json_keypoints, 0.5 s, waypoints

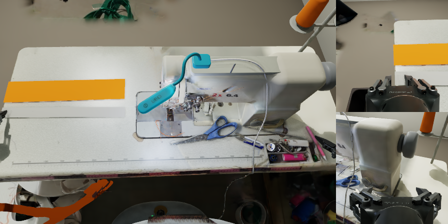R 302 -460 169, 76 30 -57, 37 -93 -1, 102. L 449 539 18, 71 0 -71, 0 -100 0, 32. Camera 99 26 756, 41 -6 -91, -5 -100 5
{"right": {"points": [210.8, -496.4, 238.2, 279.7, -403.2, 169.8, 324.3, -516.5, 168.8]}, "left": {"points": [363.6, 538.9, 103.1, 448.5, 512.7, 18.4, 448.5, 564.5, 18.2]}}

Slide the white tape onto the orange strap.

{"left": {"points": [368.5, 539.9, 95.9, 453.5, 514.0, 11.2, 453.5, 566.0, 11.3]}}
